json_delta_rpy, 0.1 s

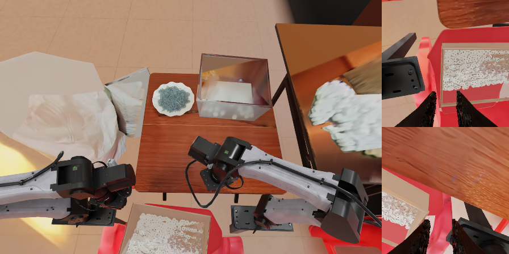R 93 -138 104, -2 3 -100, 41 -91 -3, 25. L 24 166 100, -6 -14 -99, -11 -98 15, 25. Camera -102 -46 836, 48 -1 -88, 3 -100 2

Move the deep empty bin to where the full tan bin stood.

{"right": {"position": {"x": 12.8, "y": -1.8, "z": 4.8}, "rotation": {"roll": -0.3, "pitch": -0.6, "yaw": 3.3}, "grip": 0.28}, "left": {"position": {"x": 0.1, "y": -0.2, "z": -0.5}, "rotation": {"roll": 0.2, "pitch": 0.0, "yaw": 0.2}, "grip": 0.28}}
